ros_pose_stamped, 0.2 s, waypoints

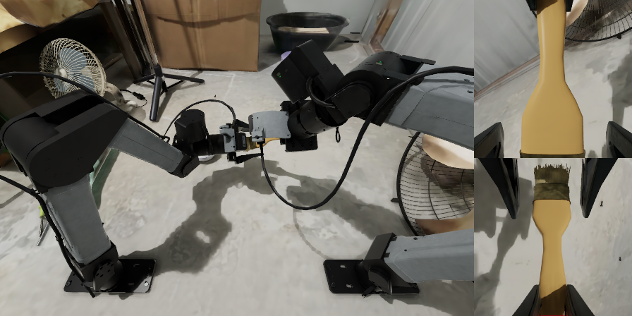R 265 -109 221, 57 15 -81, 81 8 59, 19. L 307 -53 154, 15 -99 -5, -81 -9 -58, 71. Camera -80 -1 545, 64 1 -77, 1 -100 -1
right_pose: {position: {x: 0.2654, y: -0.1091, z: 0.2206}, orientation: {x: 0.627, y: 0.715, z: 0.257, w: 0.175}}
right_gripper: {position: 0.0189}
left_pose: {position: {x: 0.3072, y: -0.0527, z: 0.1536}, orientation: {x: 0.379, y: -0.619, z: 0.634, w: 0.267}}
left_gripper: {position: 0.0708}

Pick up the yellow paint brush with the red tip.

right_pose: {position: {x: 0.2652, y: -0.1113, z: 0.2181}, orientation: {x: 0.629, y: 0.714, z: 0.250, w: 0.177}}
right_gripper: {position: 0.0000}
left_pose: {position: {x: 0.3069, y: -0.0530, z: 0.1533}, orientation: {x: 0.378, y: -0.618, z: 0.634, w: 0.268}}
left_gripper: {position: 0.0706}
